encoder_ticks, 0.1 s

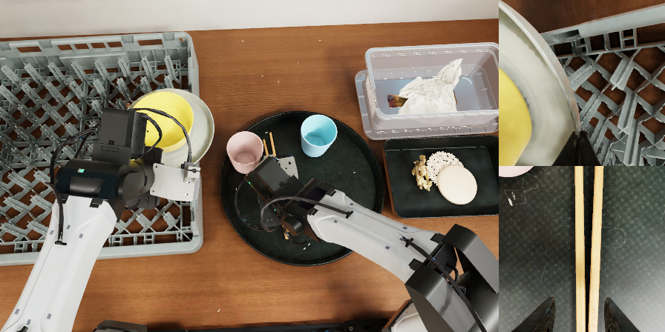R joints 42 95 53 -31 11 33, 271 -46 46, 35 6 -94, 13 -99 -2, 32. L joints -11 77 64 -53 0 90, 304 192 170, 40 -8 -91, -90 18 -40, 2. Camera 28 28 885, 37 -1 -93, -5 -100 0
2527,3132,2654,1695,2174,2426,32,1926,2919,2772,1440,2043,3076,2

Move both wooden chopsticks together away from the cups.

2521,3167,2647,1714,2173,2422,33,1926,2919,2772,1440,2043,3076,0
